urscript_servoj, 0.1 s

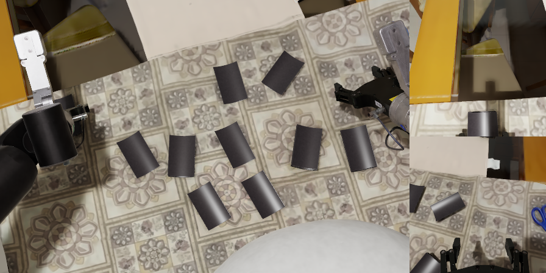R joints -12 53 2 -116 62 49 -15, 451 -306 100, 70 14 -70, 20 -98 0, 69. L joints -74 43 98 -85 -124 22 49, 538 232 35, 48 5 -88, 9 -100 -1, 60. Camera 110 61 1080, 30 -7 -95, -23 -97 0
servoj([-0.2096, 0.9173, 0.0355, -2.0310, 1.0797, 0.8525, -0.2678]) # right
rq_move(0) # right
servoj([-1.2872, 0.7497, 1.7153, -1.4813, -2.1671, 0.3753, 0.8548]) # left
rq_move(35) # left

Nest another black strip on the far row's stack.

servoj([-1.2929, 0.7112, 1.7041, -1.5279, -2.1800, 0.3276, 0.9232]) # left
rq_move(36) # left
